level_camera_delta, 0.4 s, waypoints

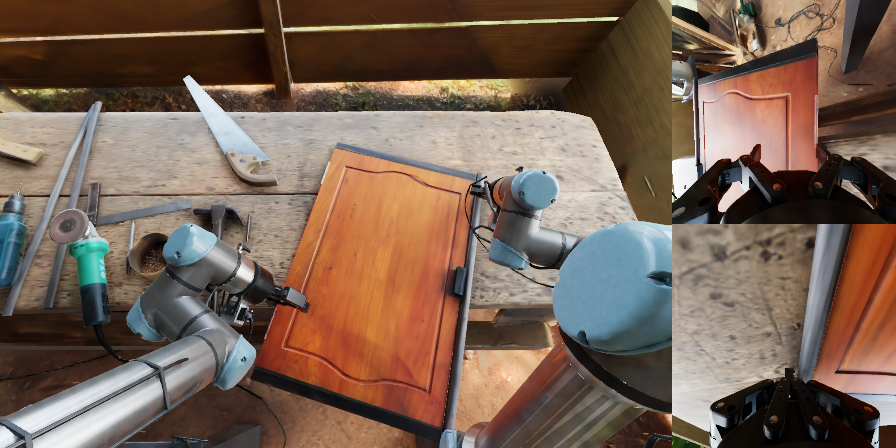R 418 792 478, 15 86 48, -96 1 29, 0. L -104 778 171, 48 86 -14, -83 50 24, 88. Camera 814, 0 90 44, 100 0 0

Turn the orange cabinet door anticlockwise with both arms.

R475500525500492500500 L500498490500492500500
